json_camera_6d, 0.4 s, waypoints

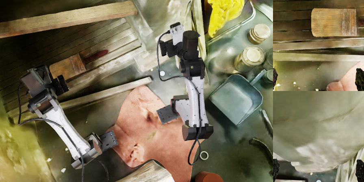R 147 -233 1101, -33 -59 74, 92 -39 9, 94. L -353 -20 1032, -20 -23 95, 91 -40 9, 94. Camera 1513, 0 -23 -97
{"right": {"position": [0.147, -0.233, 1.101], "rotation": [-0.237, -0.705, -0.668, 0.916, -0.392, 0.089], "gripper": 0.094}, "left": {"position": [-0.353, -0.020, 1.032], "rotation": [-0.357, -0.888, -0.290, 0.913, -0.397, 0.092], "gripper": 0.094}}

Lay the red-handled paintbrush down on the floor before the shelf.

{"right": {"position": [0.147, -0.233, 1.101], "rotation": [-0.237, -0.705, -0.668, 0.916, -0.392, 0.089], "gripper": 0.094}, "left": {"position": [-0.345, -0.056, 1.050], "rotation": [-0.150, -0.936, -0.319, 0.984, -0.172, 0.041], "gripper": 0.094}}
